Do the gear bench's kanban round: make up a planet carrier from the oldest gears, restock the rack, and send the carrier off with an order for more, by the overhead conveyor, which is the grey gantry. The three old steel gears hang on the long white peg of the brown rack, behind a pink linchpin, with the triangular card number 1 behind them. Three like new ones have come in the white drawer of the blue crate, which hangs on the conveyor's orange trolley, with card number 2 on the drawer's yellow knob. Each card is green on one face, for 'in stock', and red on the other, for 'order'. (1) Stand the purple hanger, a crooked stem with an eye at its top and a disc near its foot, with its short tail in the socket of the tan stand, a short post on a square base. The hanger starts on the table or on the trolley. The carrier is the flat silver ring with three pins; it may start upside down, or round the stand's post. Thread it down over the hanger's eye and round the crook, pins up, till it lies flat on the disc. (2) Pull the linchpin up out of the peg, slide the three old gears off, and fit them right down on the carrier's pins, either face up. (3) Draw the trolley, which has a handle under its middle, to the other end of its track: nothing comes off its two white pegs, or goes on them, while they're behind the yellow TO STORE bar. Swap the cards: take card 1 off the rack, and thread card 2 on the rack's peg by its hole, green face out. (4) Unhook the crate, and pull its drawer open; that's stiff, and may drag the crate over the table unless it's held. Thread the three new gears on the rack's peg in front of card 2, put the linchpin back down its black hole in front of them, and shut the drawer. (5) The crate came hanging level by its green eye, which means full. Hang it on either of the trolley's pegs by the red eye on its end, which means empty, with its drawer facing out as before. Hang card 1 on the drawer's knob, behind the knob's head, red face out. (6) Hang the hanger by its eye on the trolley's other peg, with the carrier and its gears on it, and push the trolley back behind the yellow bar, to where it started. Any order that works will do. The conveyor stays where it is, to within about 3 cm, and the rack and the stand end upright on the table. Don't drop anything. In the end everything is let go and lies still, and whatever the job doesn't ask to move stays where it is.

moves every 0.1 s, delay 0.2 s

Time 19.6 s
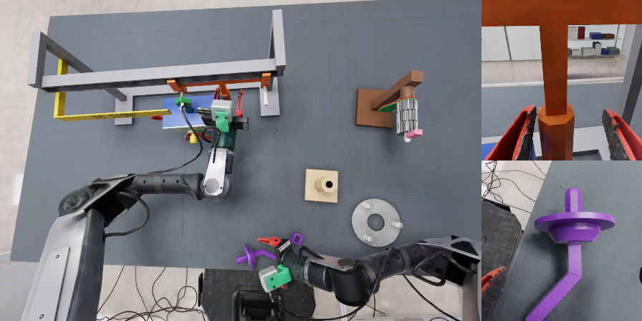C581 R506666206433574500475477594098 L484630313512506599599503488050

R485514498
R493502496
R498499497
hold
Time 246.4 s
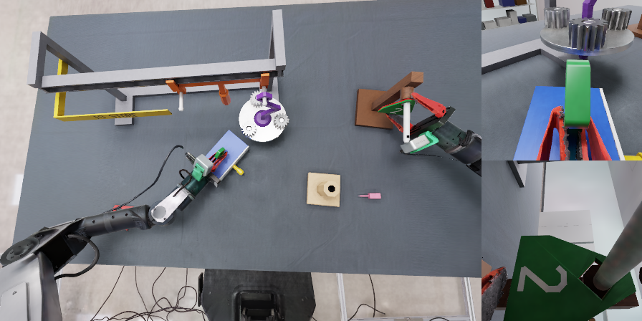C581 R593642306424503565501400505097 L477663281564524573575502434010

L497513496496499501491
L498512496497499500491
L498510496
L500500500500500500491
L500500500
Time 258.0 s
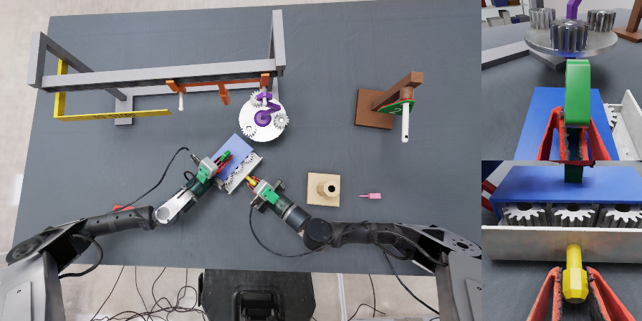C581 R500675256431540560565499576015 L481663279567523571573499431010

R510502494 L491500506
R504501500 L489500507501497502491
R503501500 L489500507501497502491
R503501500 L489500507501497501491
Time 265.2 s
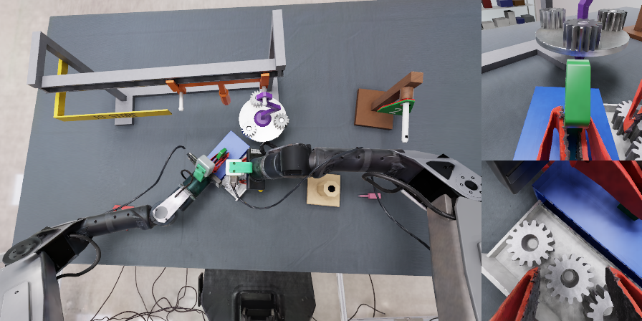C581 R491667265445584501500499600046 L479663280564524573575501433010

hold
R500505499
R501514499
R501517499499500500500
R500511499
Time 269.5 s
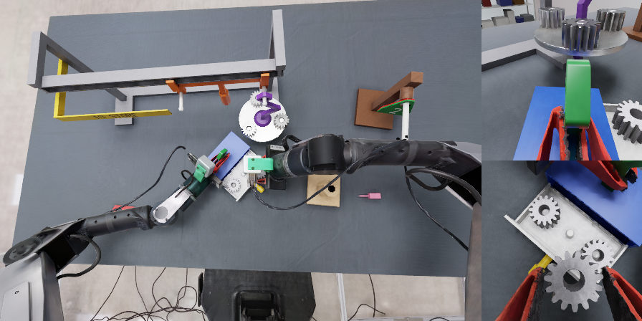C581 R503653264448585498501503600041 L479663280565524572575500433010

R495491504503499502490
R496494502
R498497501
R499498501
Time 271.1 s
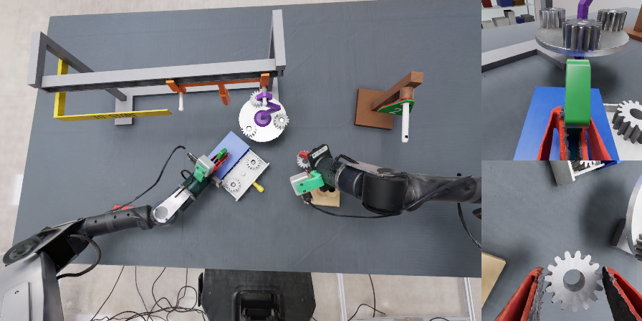C581 R541650272466583544452445568041 L479663280565524573575500433010

R567477490523493478490
R557475488520495479490
R548477488516497482490
R536482490511498486490
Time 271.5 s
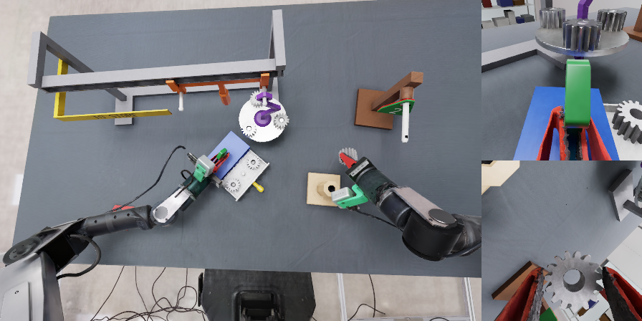C581 R563640270480572567426444538041 L479663280565524573575500433010

R525489492506500491490
R514497496502501496490
R507500498
R505501499
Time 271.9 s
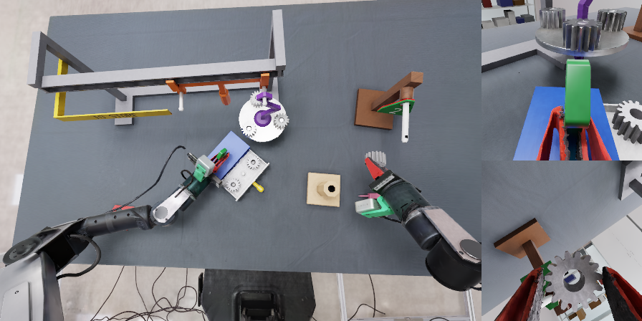C581 R572634267487566574419450531041 L479663280565524573575500433010

R504501500
R503501500
R503501500
R503501500
R502500500
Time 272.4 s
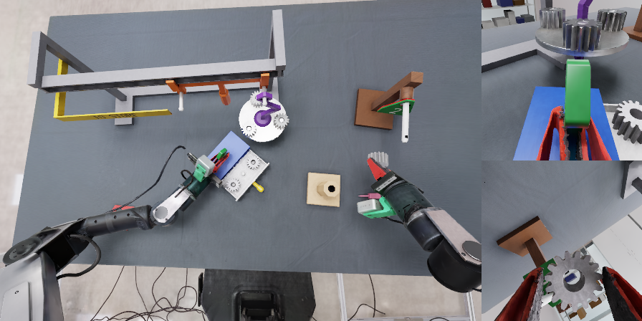C581 R572634267488566574419451531041 L479663280565524573575500433010

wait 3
R510501505504500497490
R531504514510497489490
R551509516513494481490
R553511509509496482490
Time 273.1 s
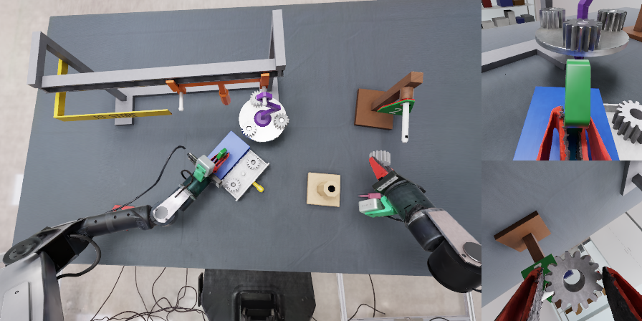C581 R575633270488561579415453523041 L479663280565524573575500433010

R533510499502500491490
R512505496
R500502498
hold
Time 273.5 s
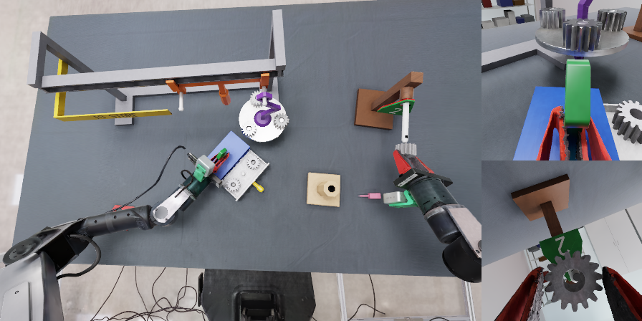C581 R589636272496556583407466518041 L479663280565524573575500433010

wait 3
R498498502501500500490
R497495504
R496494505502501500490
R497495504
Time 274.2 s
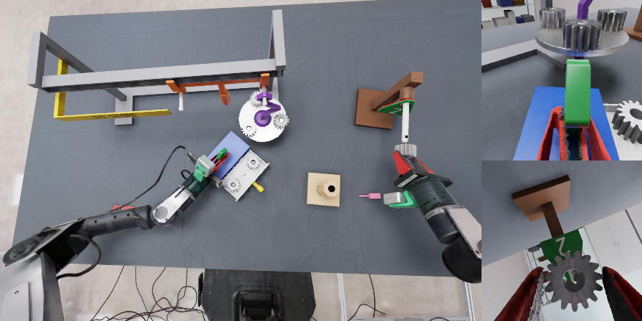C581 R589636272495555583407466517041 L479663280565524573575500433010

R497497503
R498498502
R499498502
R500498502
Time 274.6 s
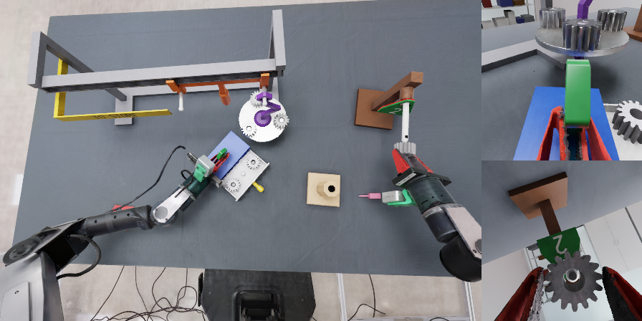C581 R588636273496555584407467517041 L479663280565524573575500433010

R500498501
R500498501
hold
hold
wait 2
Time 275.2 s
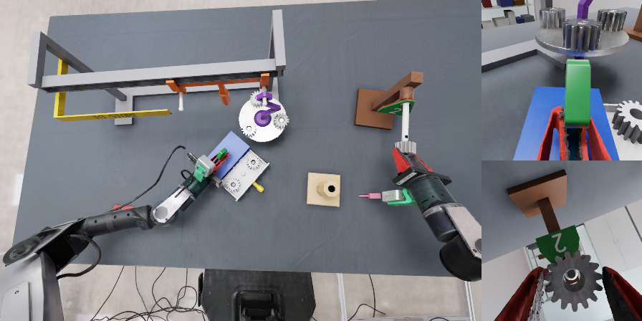C581 R588635274496554584407466517041 L479663280565524573575500433010

R500500500
R501499501
R501500502
R501500502
R502501503
R501501503
R501501503
R501502503
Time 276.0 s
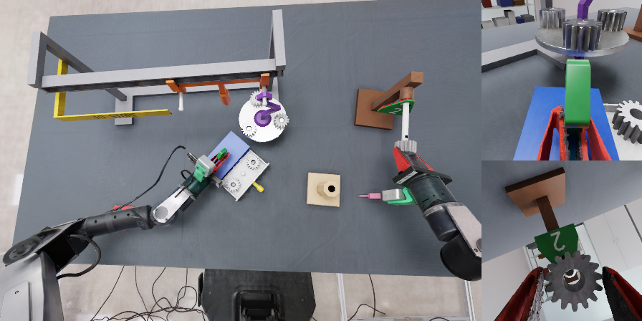C581 R588634274496554584408466517041 L479663280565524573575500433010

R502502503
R501501503
R501501503
R501501504
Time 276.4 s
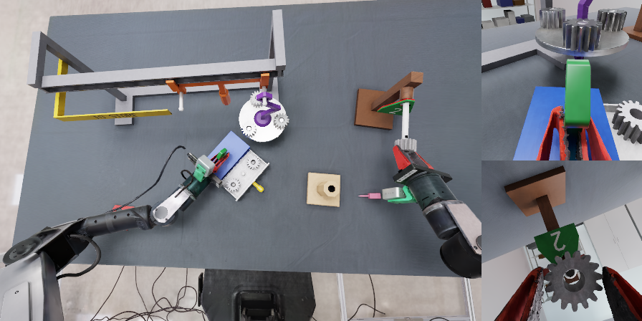C581 R588634275496554584408466518041 L479663280565524573575500433010

R502501504
R501500503
R501500502
R501500502
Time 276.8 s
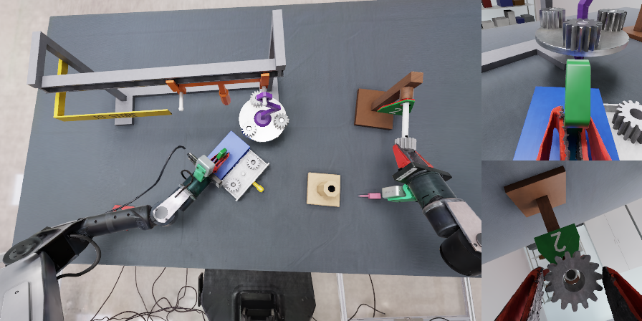C581 R589635276496554584408466518041 L479663280565524573575500433010

R501499502
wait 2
R503501512
R506501533
R506500539
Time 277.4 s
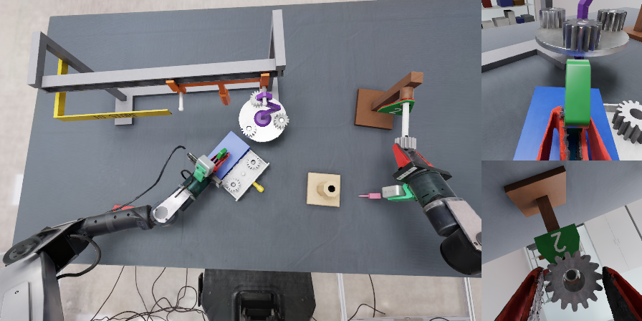C581 R589635277496554584408466517041 L479663280565524573575500433010

R502497525
R499498508
hold
hold
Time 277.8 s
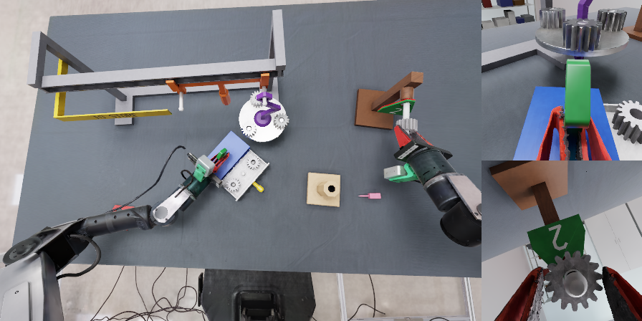C581 R591635287496554584408466518041 L479663280565524573575500433010

hold
R502500511
R505501533
R506500540
R501497525
R497498508
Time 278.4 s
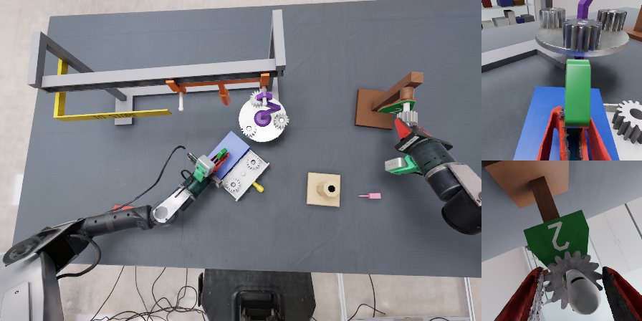C581 R593636296496554584407466517041 L479663280565524573575500433010

R499499502
hold
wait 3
R500499500500500500514
R500499500500500500510
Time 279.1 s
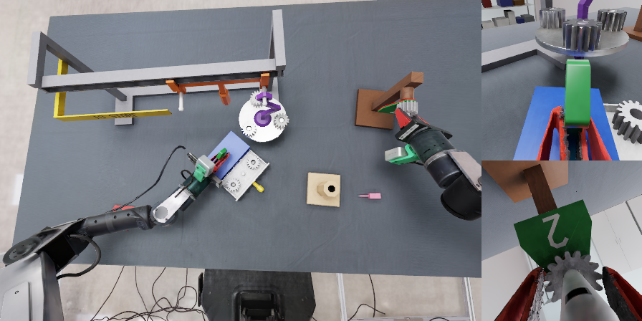C581 R593636298496554584408466518041 L479663280565524573575500433010

R500500500500500500507
R501507496
R500507496
R500506497
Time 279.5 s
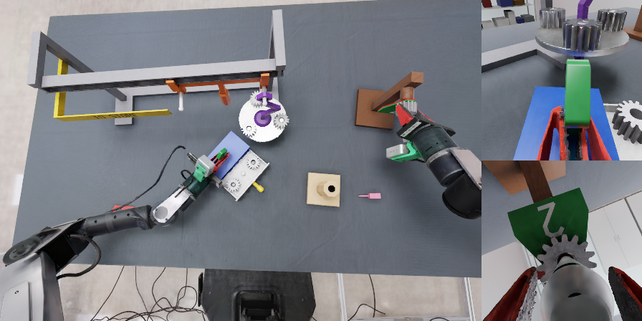C581 R593634299496552585407466517051 L479663280565524573575500433010

R501504498
R500503498
R500502499
hold
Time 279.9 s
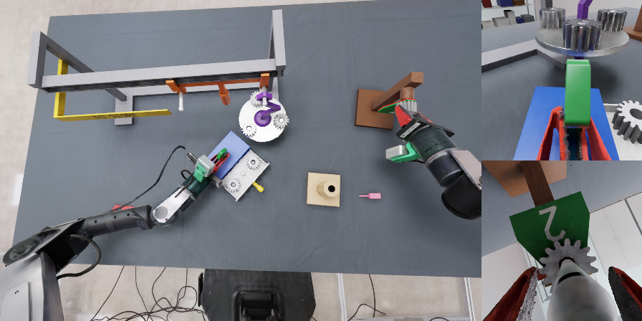C581 R593635299496553585407466517051 L479663280565524573575500433010

hold
hold
R500499498499501501500
R500496492497504505500
R501491485495508510500
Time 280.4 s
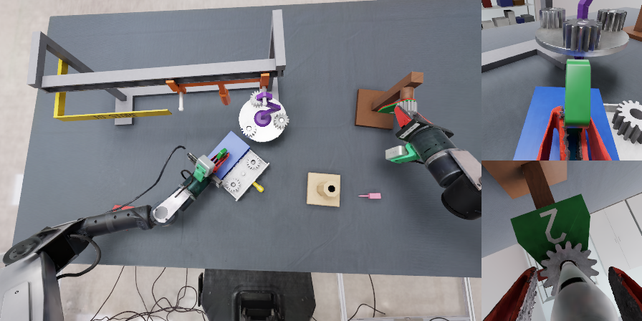C581 R593635298496554584408466518051 L479663280565524573575500433010

R502485478493512514500
R504481470490515516500
R503479461488516517500
R502478453488517517500
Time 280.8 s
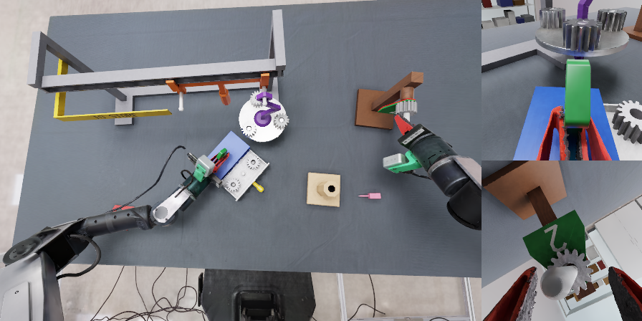C581 R591634288496565576420453537051 L479663280565524573575500433010

R501480446487519516500
R500482440485519514500
R499484437485518512500
R500486437486517510500
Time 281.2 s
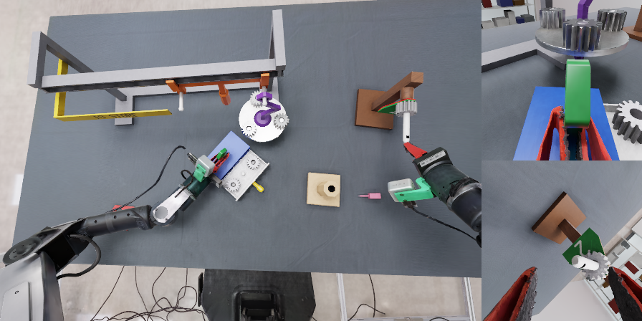C581 R589630265497580560446448566051 L479663280565524573575500433010

R501488438487515507500
R502490443488513504500
R502492453491511503500
R502494466494508501500
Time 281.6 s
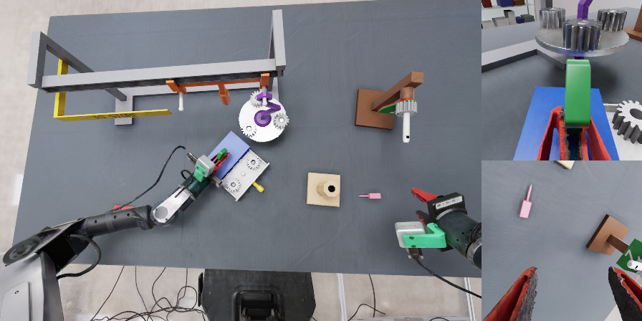C581 R587627239497591540467461586051 L479663280565524573575500433010

R503495480497505500500
R502496493
R502497500
R502498501
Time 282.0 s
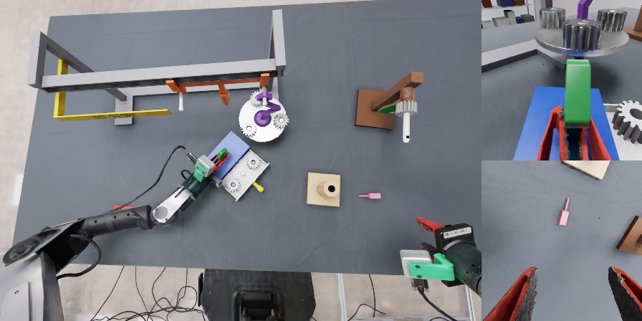C581 R587626229498594534474466591051 L479663280565524573575500433010

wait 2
R500500503501502500500
R495502512501503502500
R488506524500504505500
R479510536500505508500
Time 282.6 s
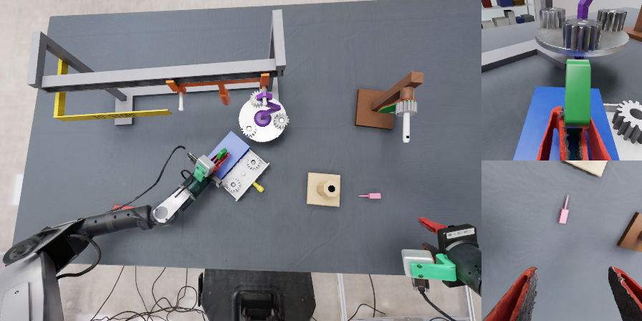C581 R587626230499594535477465591051 L479663280565524573575500433010

R469516545499506511500
R458522549498507513500
R447528551497507514500
R434533549496507515500
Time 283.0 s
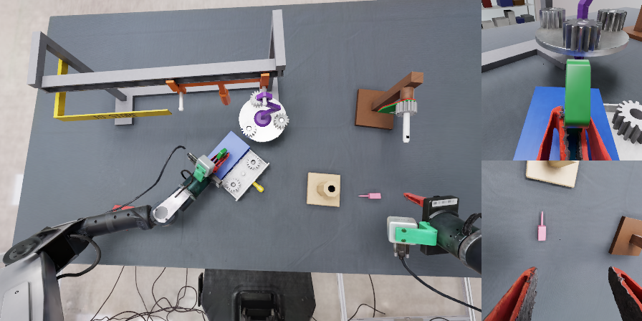C581 R579630247490593536496463593051 L479663280565524573575500433010

R422538545494507516500
R412542538493507518500
R405543530492507518500
R402543519491506517500
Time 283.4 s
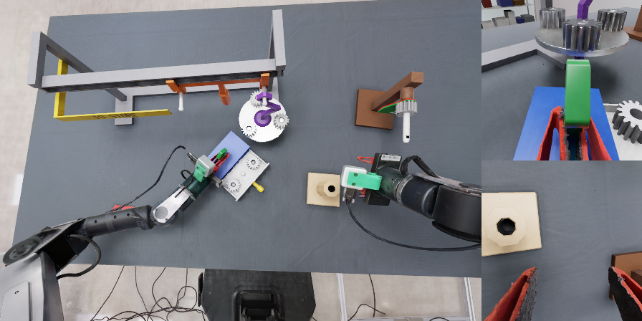C581 R555643267475590535520470593051 L479663280565524573575500433010

R401540510491506517500
R404536500491505516500
R413531493491504514500
R425524490492503511500
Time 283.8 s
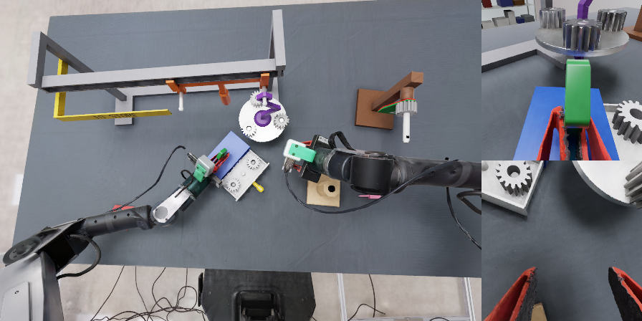C581 R522657276460586530539486591051 L479663280565524573575500433010

R442517490494502508500
R462510491497500506500
R481505494499499503500
R493503498
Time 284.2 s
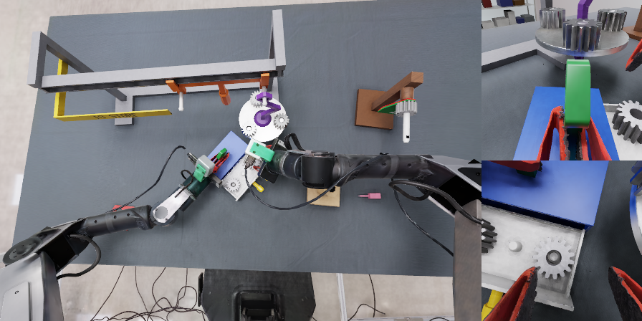C581 R501663274451583525544499590051 L479663280565524573575500433010

R498502500
R498501500
R498501500
R498501500
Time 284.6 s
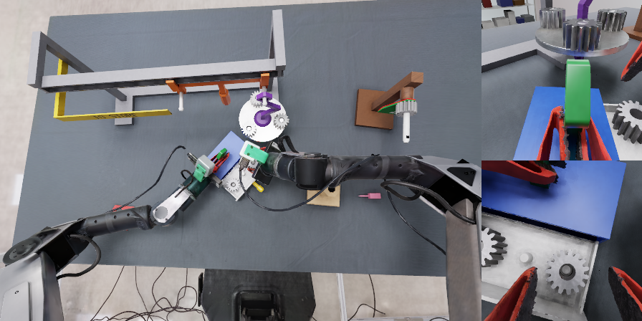C581 R499664273450583525544499590051 L479663280565524573575500433010

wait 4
R499508500
R498522499
R499527496
R499518493
R500509495
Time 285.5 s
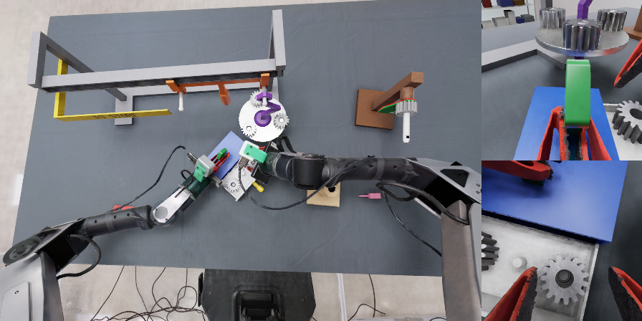C581 R499669274449582526544499590051 L479663280565524573575501433010

R500502499
hold
hold
hold
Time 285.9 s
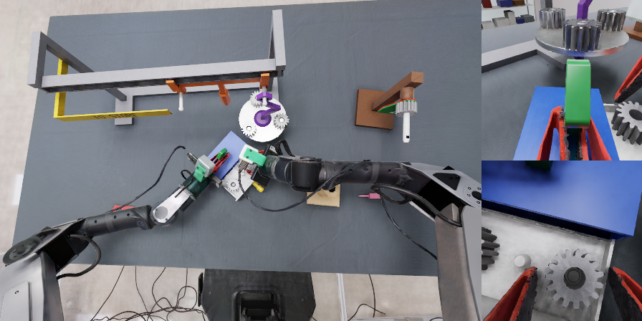C581 R498671273450583525544500590051 L479663280565524573575501433010

R500500500500500499473
R500500500500500500473
R500499500500500500484
R501500500499500500484
R500500500500500500484
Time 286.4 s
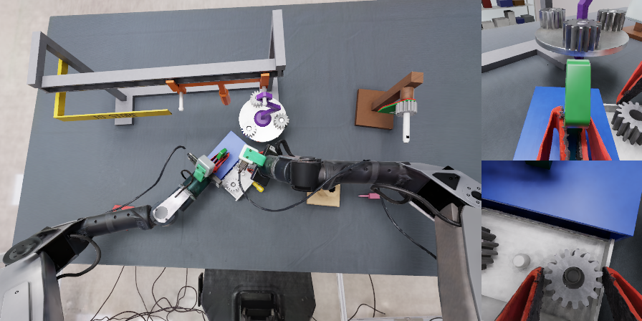C581 R499671273450583525544500590041 L479663280565524573575501433010

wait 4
R500495500
R500490500
R501474501
R499458501
R509456502
R520460506
R520476508
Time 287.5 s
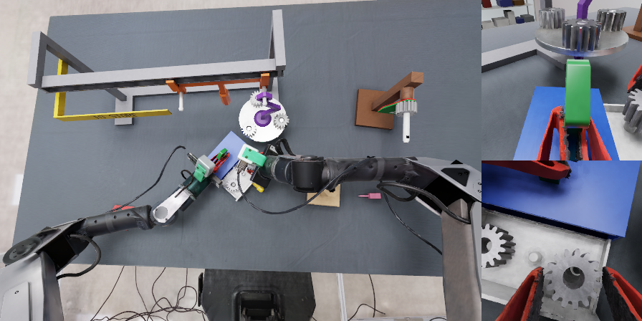C581 R499661271450584523543501590041 L479663280565524573575501433010

R512489508
R504496505
R500497502
R499497501
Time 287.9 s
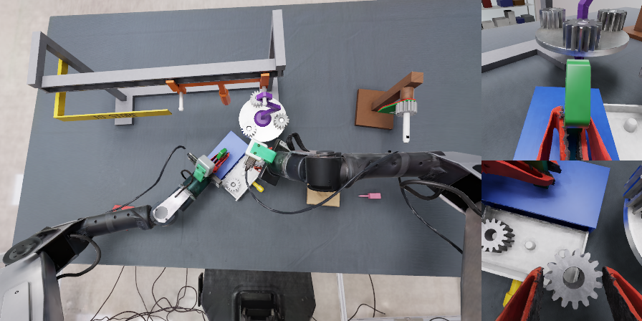C581 R504656272451584524544500590041 L479663280565524573575501433010

R499497501
R500497501
R500498501
hold
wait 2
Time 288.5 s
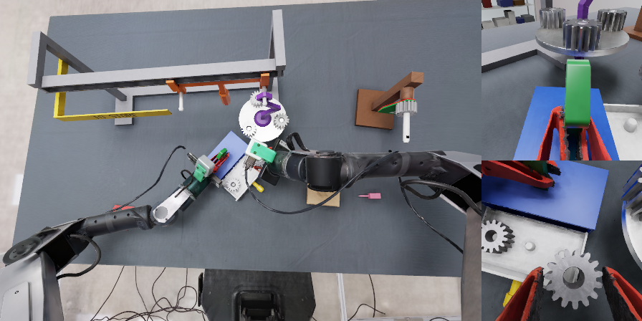C581 R504655273451583525544500590041 L479663280565524573575501433010

R504500502502500500490
R515501506506498499490
R531504511512496497490
R550507513516495495490
R565508513520495492490
R578506510523494489490
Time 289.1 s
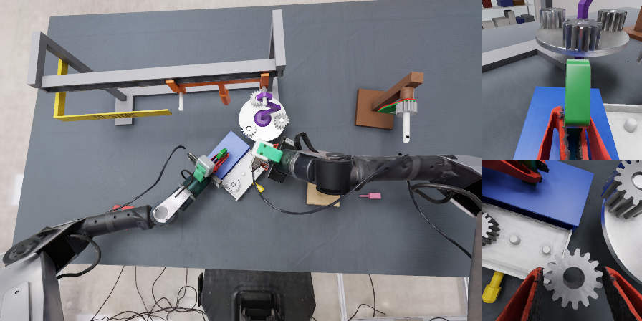C581 R512654276450580534537483591041 L479663280565524573575501433010

R587502505526493485490
R592497498527493482490
R592492491526492479490
R588487485525492476490
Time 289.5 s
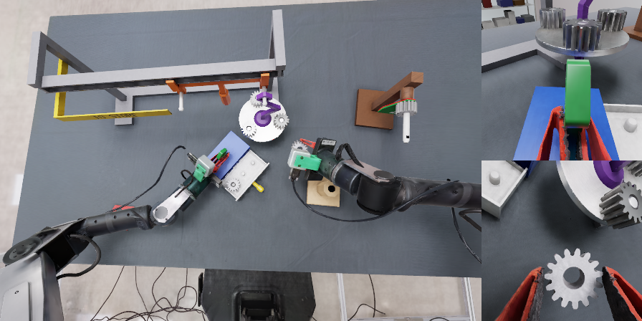C581 R539652280457569558517444581041 L479663280565524573575501433010

R581482481523492475490
R571479476521492475490
R560477475518493476490
R548480477514495478490
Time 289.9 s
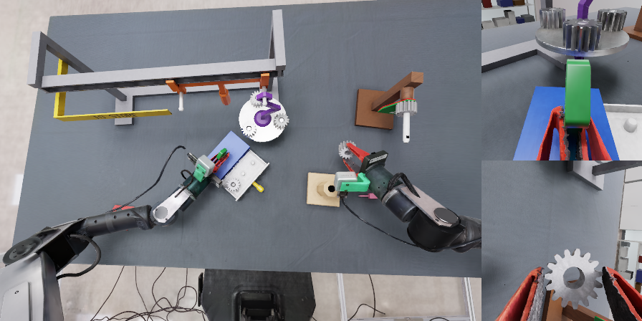C581 R566643274467558575483418555041 L479663280565524573575501433010

R536484482510497483490
R523491487506498490490
R512498493502500495490
R506502497
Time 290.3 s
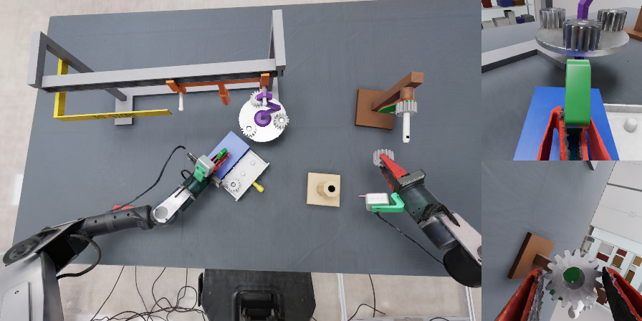C581 R578635268473552581461417540041 L479663280565524573575501433010

R502502498
R502502499
R502502499
R502502499
R502501499
hold
